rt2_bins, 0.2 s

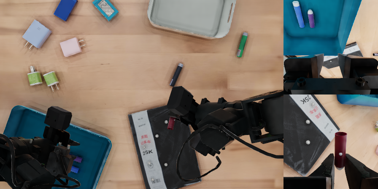R -75 -85 105, -6 67 -74, 48 67 56, 13. L -150 145 120, -13 -53 -84, 96 -29 3, 26. Camera 4 -3 858, -4 -1 -100, -1 -100 1

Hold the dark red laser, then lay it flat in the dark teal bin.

0 128 140 132 144 145 112 255 135 125 134 108 133 131 166
